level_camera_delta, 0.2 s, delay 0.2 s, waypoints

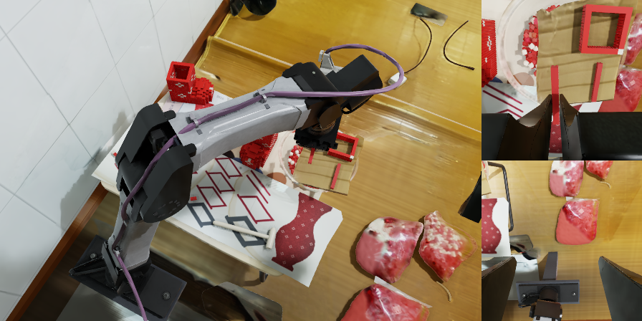R 362 488 155, 24 86 45, 89 0 -46, 87. L 160 662 369, 21 90 38, 95 -9 -31, 7. Camera 800, 1 89 45, 100 -1 0

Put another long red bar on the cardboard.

R500500500 L531533482498503504493
